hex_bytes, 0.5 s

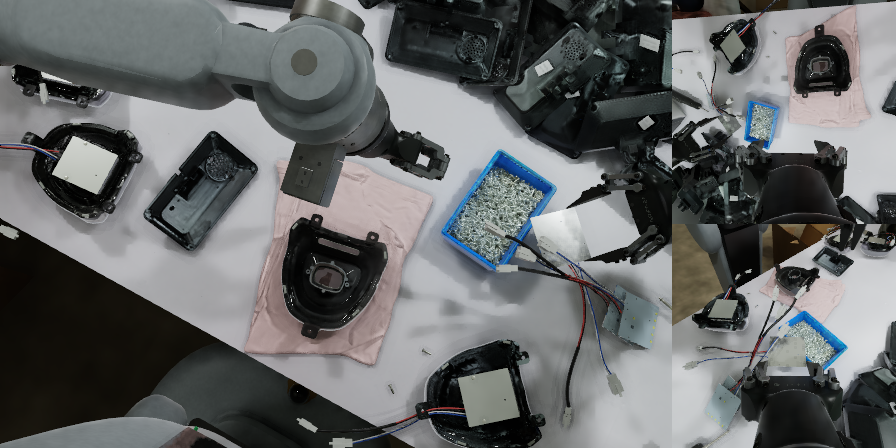R 314 856 175, -57 81 -14, -25 -1 97, 69. L 79 767 238, 35 94 5, -87 30 39, 90. Camera 950, 0 98 21, 100 0 0

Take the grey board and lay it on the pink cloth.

A6CA4A8A38D07216CDB7C7FC75987A7AD7E5B101CD
